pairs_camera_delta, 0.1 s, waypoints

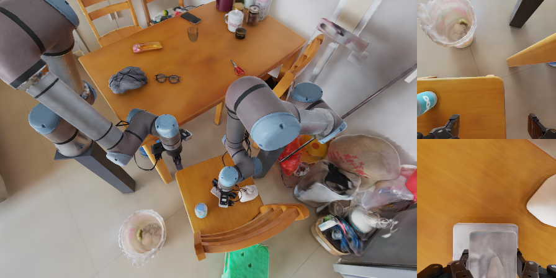R 77 291 1105, -2 46 89, 80 54 -26, 59. L -149 97 976, 0 48 88, -32 -83 46, 87. Camera 855, 0 -49 -87

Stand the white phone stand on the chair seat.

R: position x=+2 y=+14 z=+24 rotation rx=-0.1 ry=+0.1 rz=-0.1 grip=+28 | L: position x=+0 y=+1 z=+0
